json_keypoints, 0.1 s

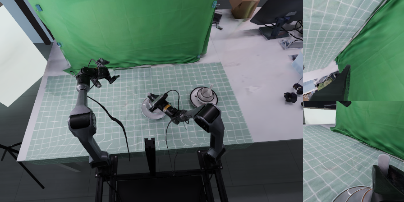R 362 19 129, 75 64 -13, 66 -74 15, 15. L 494 240 239, 65 -46 -61, 75 53 39, 98. Camera -194 25 1022, 51 -1 -86, -6 -100 -2
{"right": {"points": [271.2, -57.8, 145.3, 350.0, 32.5, 126.6, 373.2, 6.5, 131.7]}, "left": {"points": [416.8, 294.7, 312.9, 538.4, 271.2, 262.6, 450.1, 208.7, 216.2]}}

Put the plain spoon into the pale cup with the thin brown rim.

{"right": {"points": [270.9, -58.4, 142.2, 349.4, 31.6, 122.3, 371.6, 7.1, 127.2]}, "left": {"points": [416.4, 294.5, 312.8, 538.4, 271.3, 262.9, 449.6, 208.4, 215.9]}}
